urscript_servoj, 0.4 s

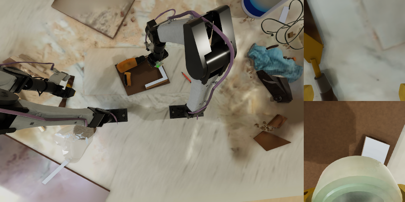R joints 25 125 79 -46 0 -9, 339 -78 82, -4 -2 -100, 56 -83 0, 65. L joints 56 109 59 -38 0 81, 176 500 104, 2 3 -100, -42 -91 -3, 78. Camera 52 -3 674, 4 -4 -100, -6 -100 4
servoj([0.4323, 2.1871, 1.3774, -0.8062, 0.0049, -0.1551]) # right
rq_move(78) # right
servoj([0.9842, 1.9016, 1.0376, -0.6699, 0.0036, 1.4198]) # left
rq_move(45) # left

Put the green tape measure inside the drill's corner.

servoj([0.5671, 2.1882, 1.4662, -0.8425, 0.0026, 0.2326]) # right
rq_move(188) # right
servoj([1.2229, 2.1425, 1.3527, -0.7787, 0.0018, 1.5202]) # left
rq_move(46) # left
